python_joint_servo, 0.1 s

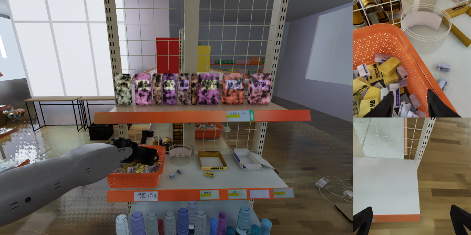R joints -2 -6 1 61 1 -9 -3, 607 -294 -441, 80 -10 -59, -1 -99 15, 89. L joints 82 47 -87 -82 92 31 -7, 818 163 106, 70 -42 -57, -48 -88 7, 39. Torso joints -298. Base. Camera 142 61 517, 95 0 -31, 0 -100 0
right.servo_j([-0.029, -0.104, 0.021, 1.068, 0.025, -0.162, -0.048])
right.gripper.move(0.089)
left.servo_j([1.427, 0.826, -1.511, -1.433, 1.609, 0.542, -0.119])
left.gripper.move(0.039)
torso.move(-0.298)
base.move(0.000, 0.000, 0.000)

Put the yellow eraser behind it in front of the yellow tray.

left.servo_j([1.452, 0.842, -1.551, -1.376, 1.538, 0.592, 0.027])
left.gripper.move(0.040)
